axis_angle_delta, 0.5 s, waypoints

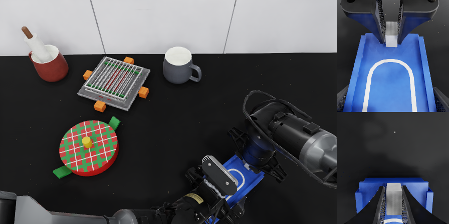R 256 -229 61, 12 -14 -98, -77 -64 0, 14. L 208 -171 41, 52 -63 -57, -77 -63 0, 80. Camera 16 -37 628, 56 0 -83, 1 -100 0

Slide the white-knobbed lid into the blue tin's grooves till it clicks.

right position: -0.9 1.1 0.1; rotation: 0.55 0.64 -0.55 0.9; gripper: 0.0
left position: 0.0 0.0 0.0; gripper: 7.2
